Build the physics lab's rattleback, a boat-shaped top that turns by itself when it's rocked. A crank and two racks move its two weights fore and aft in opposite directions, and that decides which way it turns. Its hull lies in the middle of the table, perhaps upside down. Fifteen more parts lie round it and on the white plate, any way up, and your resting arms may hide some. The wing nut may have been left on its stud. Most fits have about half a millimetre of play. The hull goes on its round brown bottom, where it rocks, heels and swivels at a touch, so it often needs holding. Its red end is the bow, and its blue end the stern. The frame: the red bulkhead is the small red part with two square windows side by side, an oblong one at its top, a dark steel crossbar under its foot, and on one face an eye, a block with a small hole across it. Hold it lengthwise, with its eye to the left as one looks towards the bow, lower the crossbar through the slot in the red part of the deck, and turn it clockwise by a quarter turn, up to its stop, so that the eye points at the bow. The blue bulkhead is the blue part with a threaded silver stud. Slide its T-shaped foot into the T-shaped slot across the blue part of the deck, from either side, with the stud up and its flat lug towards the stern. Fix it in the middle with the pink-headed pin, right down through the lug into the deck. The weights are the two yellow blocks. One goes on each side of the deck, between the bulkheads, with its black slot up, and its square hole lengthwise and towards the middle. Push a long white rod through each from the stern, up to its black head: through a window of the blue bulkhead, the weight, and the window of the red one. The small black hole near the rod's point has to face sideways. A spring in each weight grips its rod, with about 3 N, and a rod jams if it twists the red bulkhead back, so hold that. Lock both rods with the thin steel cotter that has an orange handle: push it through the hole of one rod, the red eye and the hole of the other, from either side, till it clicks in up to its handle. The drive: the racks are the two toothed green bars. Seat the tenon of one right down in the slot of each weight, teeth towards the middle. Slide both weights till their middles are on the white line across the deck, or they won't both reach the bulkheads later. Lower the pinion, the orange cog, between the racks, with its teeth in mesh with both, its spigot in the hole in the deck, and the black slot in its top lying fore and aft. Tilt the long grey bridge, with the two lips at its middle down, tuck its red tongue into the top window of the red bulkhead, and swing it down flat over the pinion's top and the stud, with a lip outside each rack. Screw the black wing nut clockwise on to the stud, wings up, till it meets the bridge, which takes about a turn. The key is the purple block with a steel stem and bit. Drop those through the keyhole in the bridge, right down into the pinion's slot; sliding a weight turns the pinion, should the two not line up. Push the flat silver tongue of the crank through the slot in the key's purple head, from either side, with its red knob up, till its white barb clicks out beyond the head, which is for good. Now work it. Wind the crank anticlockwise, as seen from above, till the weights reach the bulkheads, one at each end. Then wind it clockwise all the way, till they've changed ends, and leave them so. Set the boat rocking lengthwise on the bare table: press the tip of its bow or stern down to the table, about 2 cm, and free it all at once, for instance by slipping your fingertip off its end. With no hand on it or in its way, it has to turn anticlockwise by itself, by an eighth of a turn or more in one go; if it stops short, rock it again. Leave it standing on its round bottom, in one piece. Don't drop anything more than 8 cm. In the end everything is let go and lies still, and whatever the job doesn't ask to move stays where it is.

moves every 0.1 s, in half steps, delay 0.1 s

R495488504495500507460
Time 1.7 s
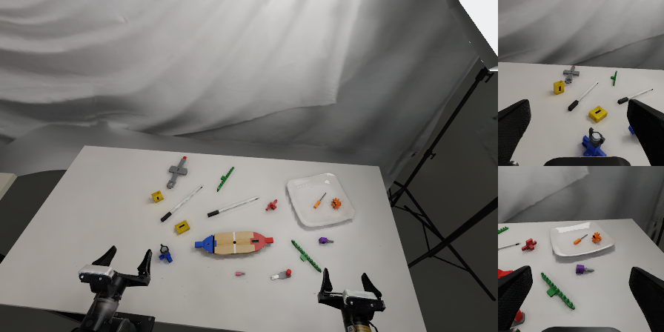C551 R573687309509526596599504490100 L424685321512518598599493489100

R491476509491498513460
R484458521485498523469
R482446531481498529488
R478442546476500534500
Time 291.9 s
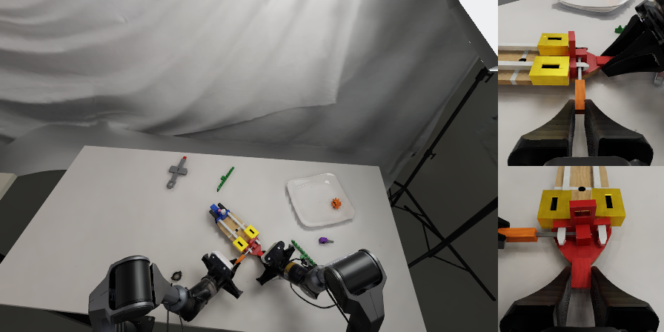C551 R518727335445562556571500571018 L499722327557550565573506432010

R492500493 L519498515
R490500494 L519498515
R490500494 L500500500500500500491
R489498492502494499490 L500500500
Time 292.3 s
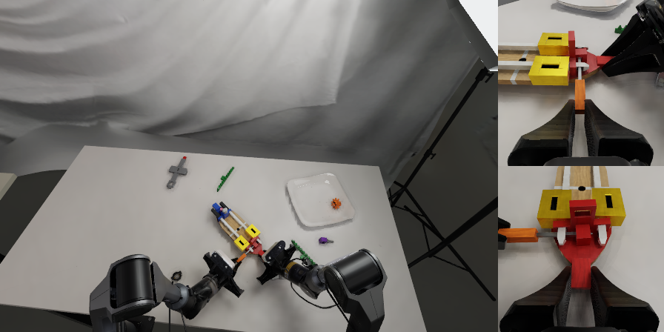C551 R519727335445562556572500569018 L499722328557551565572507431010

R487498491502494499490
R487498491502492499490
R488498490503494501490 L504496503
R489498492503494501490 L504490503498500496491
R489498492502494499490 L509492505504502503491
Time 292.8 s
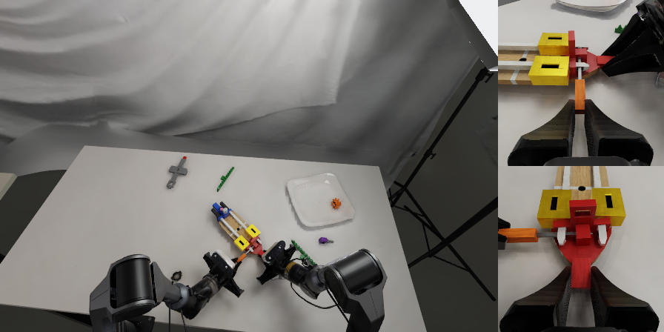C551 R519727335446562556572500569018 L499722328557551565572507431010

R489498492502494499490 L514494506509502509491
R489498492503494501490 L516494510499502498491
R489498492502494499490 L517492516485500483491
R489498492502492499490 L517492516480500478491
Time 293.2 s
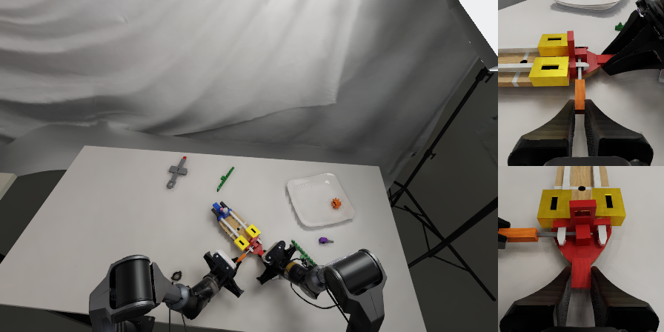C551 R519727336446562557573500569018 L499723328556551565571510430010

R487498491502492499490 L520492514496500493491
R486498489502490499490 L524490513516500510491
R486498489502490499490 L518490509520500513492
R486498489502490499490 L514492511504500498492
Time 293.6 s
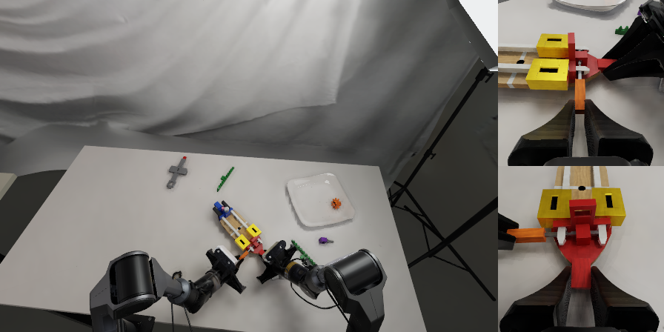C551 R520727336446562557573501568018 L501723330556552564571508430010

R486498489502490499490 L514492515486500480492
R486498489502490499490 L513492514482500478491
R486498489502490499490 L517492512495500489491
R486498489502490499490 L520492508507500501491
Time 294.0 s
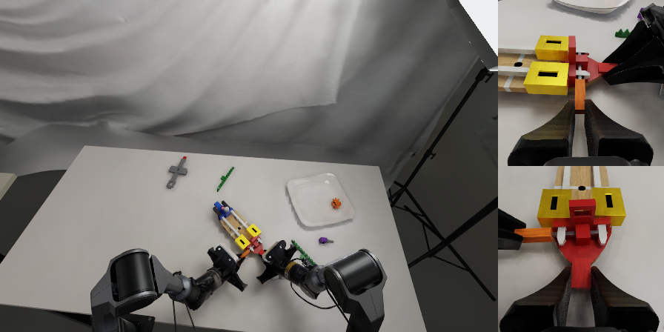C551 R520727336446562557574501568018 L503723332559552562571502430010

R487498491502490499490 L515492508509500505491
R487498491504490498490 L514492506507500501491
R487498491504490498490 L514492506
R487498491504490498490 L514492506
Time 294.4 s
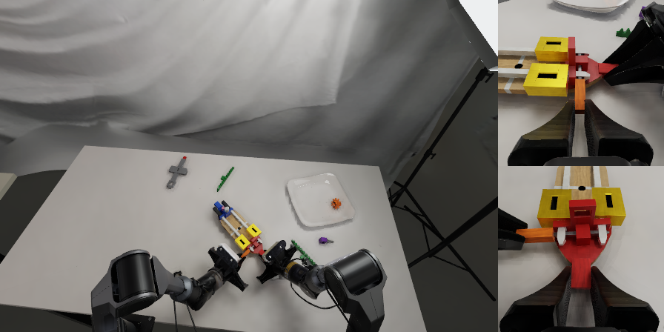C551 R520727336446562557574501568018 L503723332557552563571506430010

R487498491504490498490 L514492506
R487498491504490498490 L514492506
R487498491504490498490 L514492506
R487498491504490498490 L514492506
R487498491504490498490 L515492504
R487498491504490498490 L517490498
R487498491504490498490 L516490501
R487498491504490498490 L516490501
R487498491504490498490 L518490505
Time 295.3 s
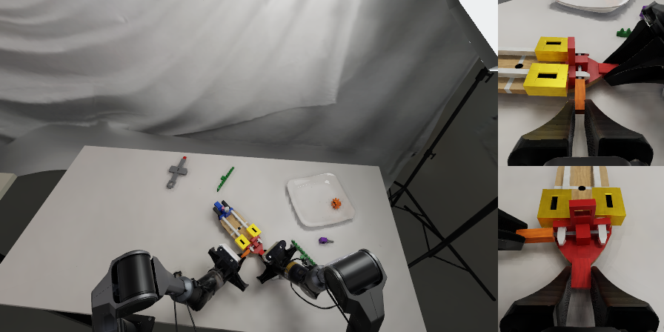C551 R520727336446562557574501568018 L503723332557552564572506431010

R487498491504490498490 L519490511
R487498491504490498490 L521490512
R487498491504490498490 L524490513
R487498491504490498490 L528490515
R487498491504490498490 L500500500500500500491
R486498489504490498490 L500500500
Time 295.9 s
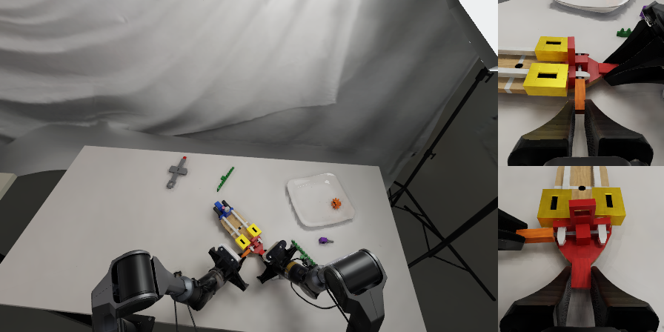C551 R520727336447562557574501567018 L503723332557553564572506431010

R485498487504490498490 L500498500
R485498487504490498490
R486498489504490498490 L502498499500496500491
R486498489504490498490 L505496496500492500491
R486498489504490498490 L505496497502488499491
R486498489504490498490 L507496496501484497491
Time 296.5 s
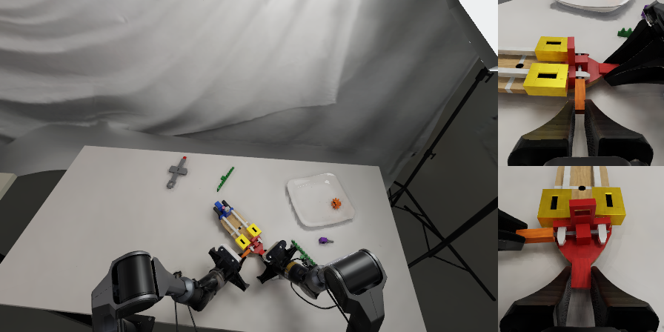C551 R520727336447562557574501568018 L503723332555553565573507432010

R486498489502490499490 L510496497500484496491
R486498489503492501490 L513496500499482494492
R487498491501492502490 L515496504499486494492
R486498489501492502490 L515496508498490492492
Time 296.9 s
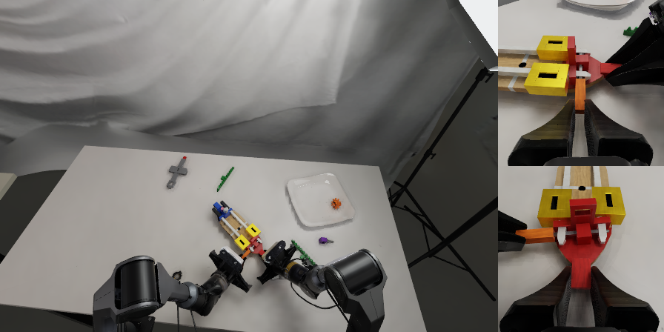C551 R520727336446562557572499569018 L503723331549553569577510437010

R486498489499494503490 L514496511498496492492
R486498489499494503490 L515496513497498490491
R486498489499494503490 L517494512497498490491
R486498489499494503490 L516494510497498490491
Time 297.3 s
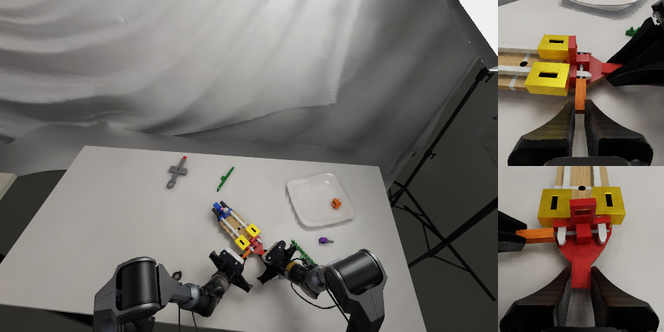C551 R520727336447562557572499569018 L503723331548553570578510438010

R486498489499494503490 L500500500500500500491
R484498490499494503490
R484498490499494503490
R486498489499494503490
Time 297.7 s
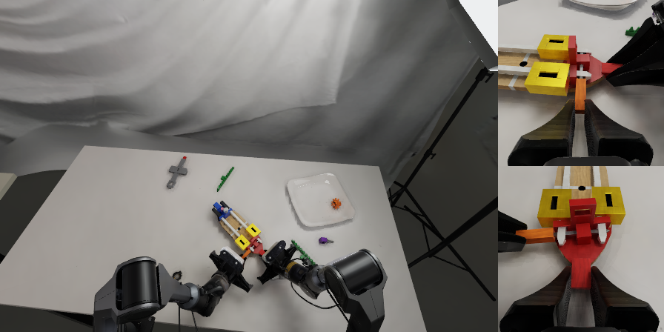C551 R520727336447562557572499569018 L503723331548553570578510438010

R486498489499494503490 L498498496
R486498489499494503490 L494498492
R486498489501494502490 L490498489
R486498489501494502490 L485498487
R487498491501494502490 L483498484
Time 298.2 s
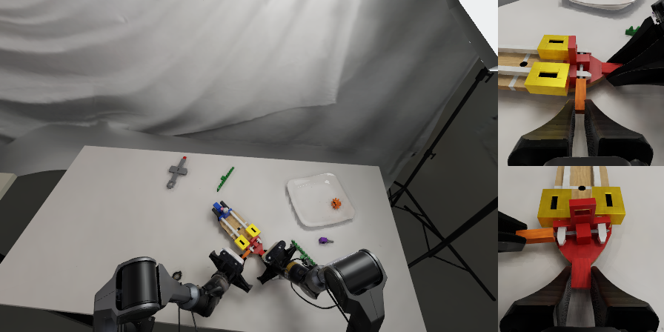C551 R519727336446562557572499569018 L503723331548553570578511438010

R488498493501494502490 L480496483
R491498495 L485496487
R495498498 L488496490
L493496495
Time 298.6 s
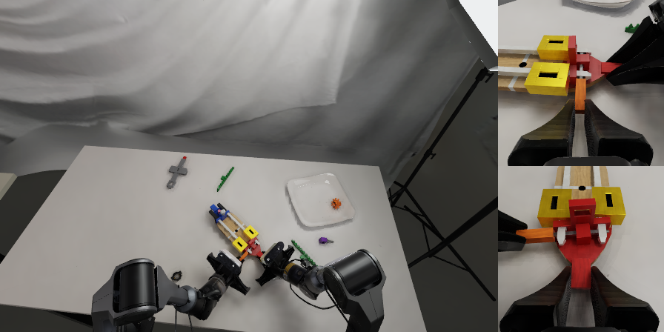C551 R518727334444562555571500571018 L501723329548553570578510438010

L493498495
L493498495
L493496495
L494498496
R502498504 L496498497
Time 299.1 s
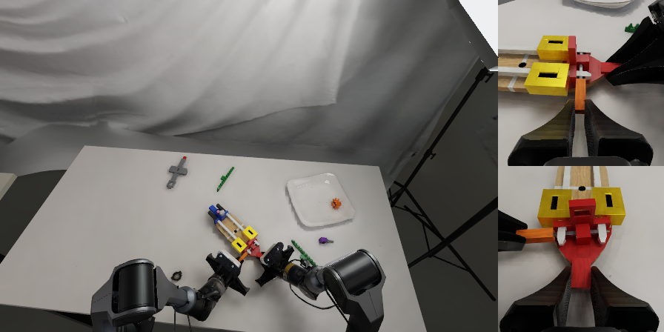C551 R517727334444562555570500572018 L501723329548553570578510438010

R504500505
R504500505
R504500505
R504500505
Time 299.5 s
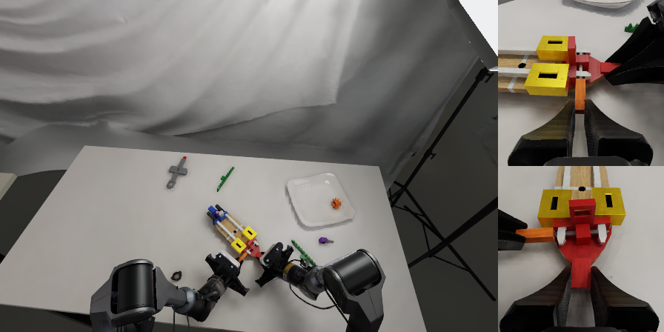C551 R517727334443562555569500572018 L501723329548553570578510438010

R504500505
R504500505
R504500505
R504500505
R504500503
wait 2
L495500504500506500492
L493500508498514501492
L491500509498520501492
L492500511498522501492
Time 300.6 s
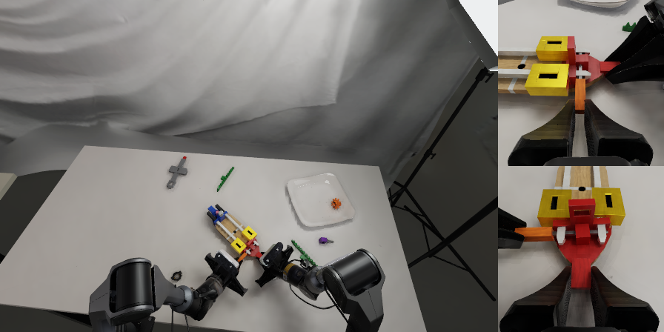C551 R517727334443562555569500572018 L500723329551553567575510435010

L494500510497520499492
L495500512497520499492
L495500509498514501492
L499500507498508501492
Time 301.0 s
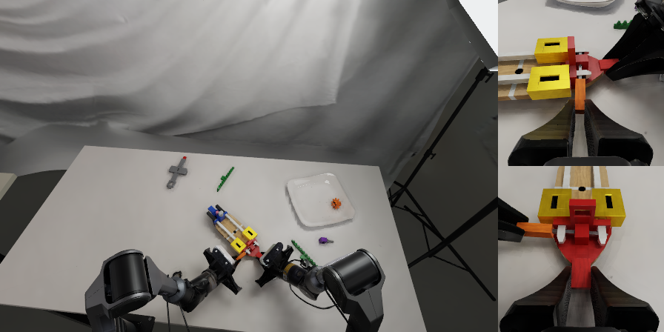C551 R517727334443562555569500572018 L499722330559554560567508427010

L505500502501498502492
L508500498503490501491
L510500497503486501491
L512500497503482501491
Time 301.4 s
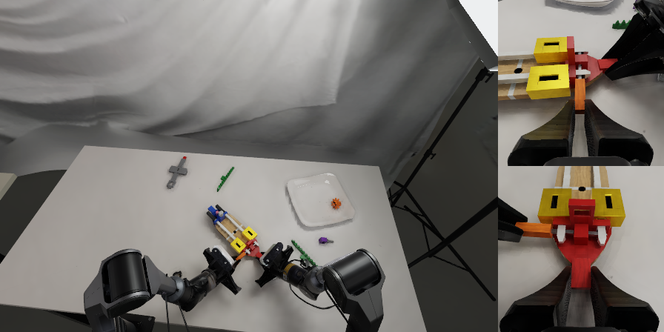C551 R517727334443562555569500572018 L499722329558554561568508427010

L512500501503486501491
L511500504503492501491
L508500507
L508500507
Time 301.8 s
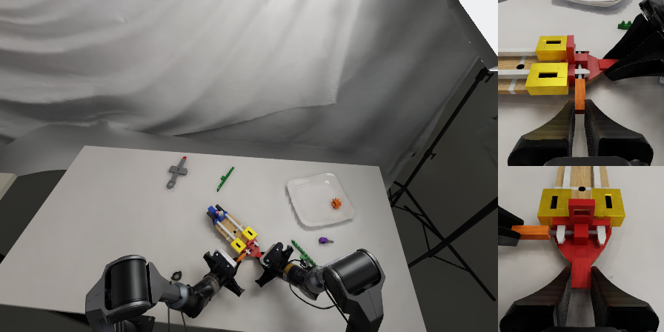C551 R517727334443562555569500572018 L499722328554554565573509432010

L508500507
L507500505
L504500505
L504500503
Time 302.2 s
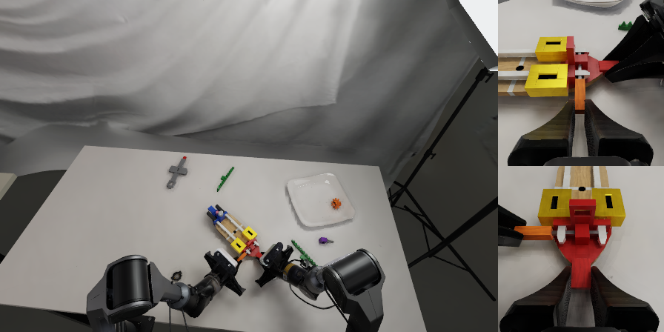C551 R517727334443562555569500572018 L500722329553554565573509433010

hold
hold
hold
L505500497500498500491
L508500494500494500491
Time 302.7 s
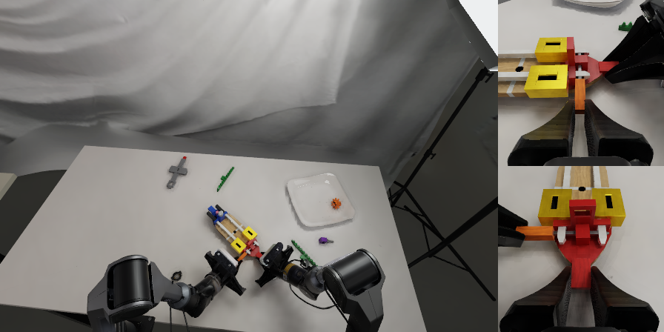C551 R517727334443562555569500572018 L500722329553553566573509433010

L508500494
L506500495
L503500496
L504500500
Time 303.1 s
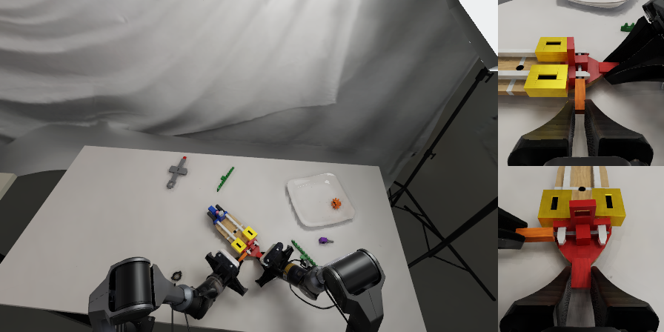C551 R517727334443562555569500572018 L501723329551553567575510435010

L508500503
L510500506
L513498509
L515498508
R496500497 L516498510
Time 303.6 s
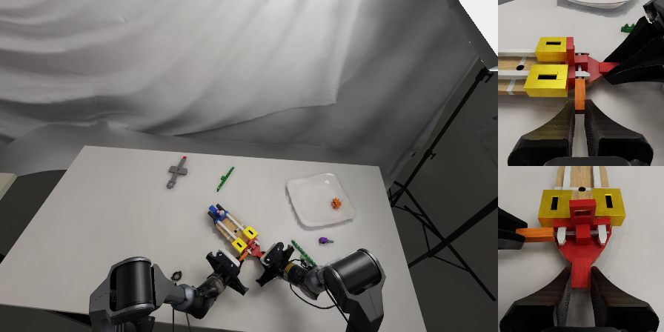C551 R518727334444562555570499572018 L501723329551553568576510435010

R496500497 L516498510
R494500496 L519496511
R494500496 L519496511
R493500495 L500500500500500500491
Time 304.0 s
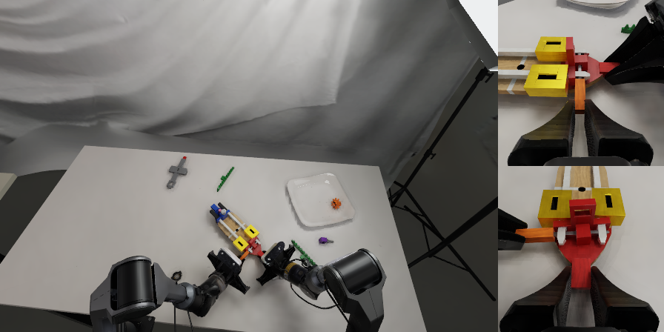C551 R519727335445562556571499570018 L502722330551554567575510435010

R490500494 L500500500
R490500494
R490500494
R490500494 L497500499
R492500493 L493498499498502496491
R492500493 L490498498497502495491
R492500493 L488500495496504495491
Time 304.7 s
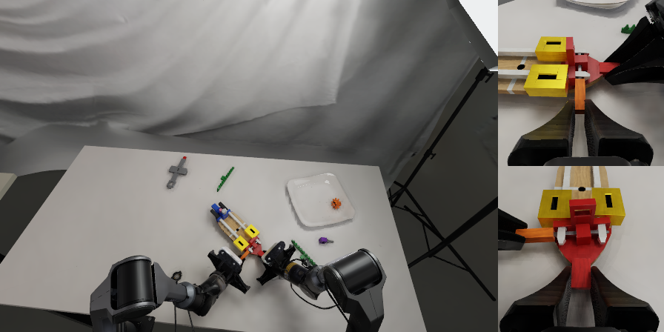C551 R519727335445562556571500570018 L502722330551554567575510435010

R493500495 L488500493496504495491
R493500495 L485500492496506495491
R494500496 L484500490495506498491
R496500497 L482500491495506498491
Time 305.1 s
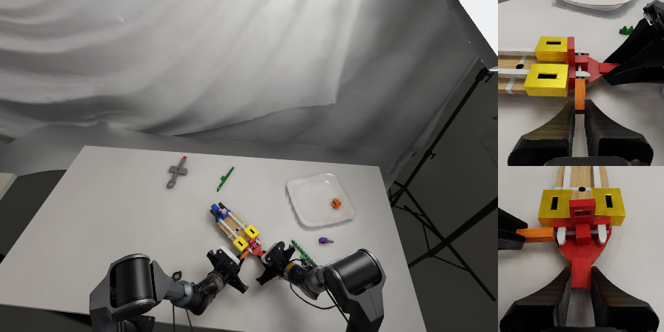C551 R518727335445562556571500570018 L502722330554553565574507433010

R497500499500498500514 L487502491
L489500492
L490500494
R509500509500504500492 L491500495
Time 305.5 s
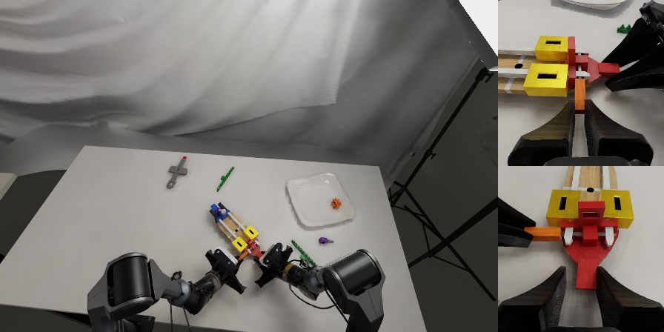C551 R516727333442562554568500573030 L501723330556553564573506432010

R509500509500506500491 L491500495
R509500509500506500494 L494500496
R508500507 L496500495
R507500505 L496502497
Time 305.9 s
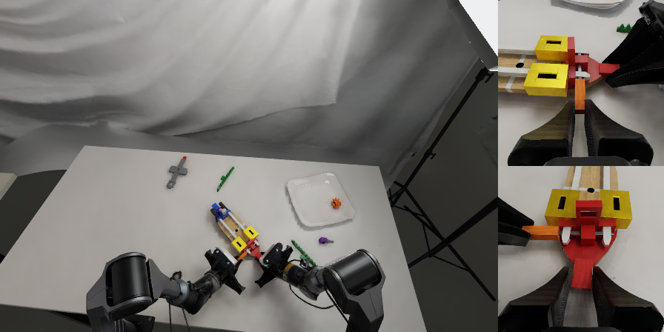C551 R516727333442561554568500573022 L500722329556554563572506431010

R504502505 L496502497
R504502505 L497502499
R505502502 L497504499
R504502500499502498508 L497504499
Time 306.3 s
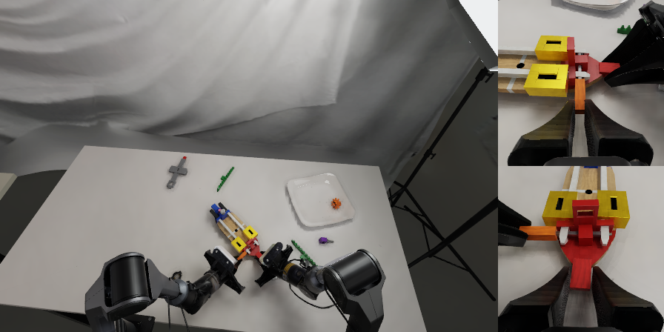C551 R516727334442561554569500573022 L500722329556553563573505432010

R504504498499502498507 L497504499
R504504498499500498505 L499504498
R503502496
R500502496
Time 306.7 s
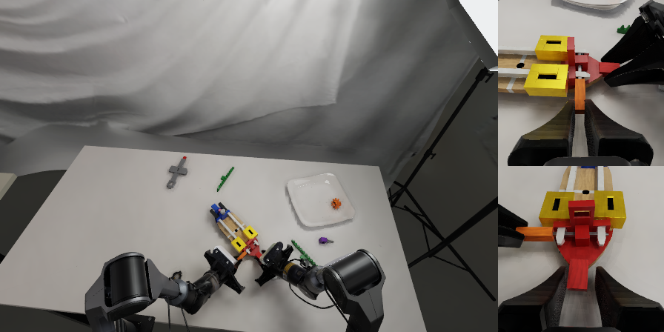C551 R517727334443561555569499572029 L500722329556554563573505432010

R501502497
R504488494497500499510
R505472493498500501510
R508462489498500501506
R510460488
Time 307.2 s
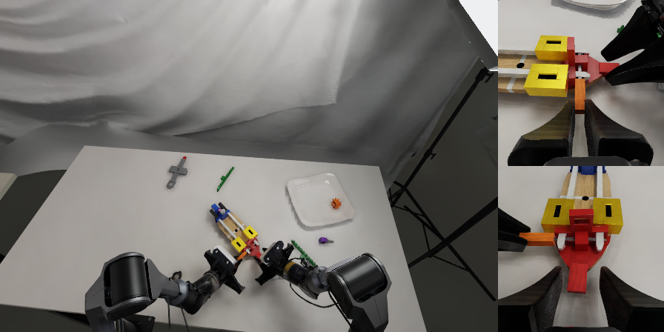C551 R517723334443560556569499572038 L500722329556554563573505432010

R494470501
R478478513
R466480526
R460478528
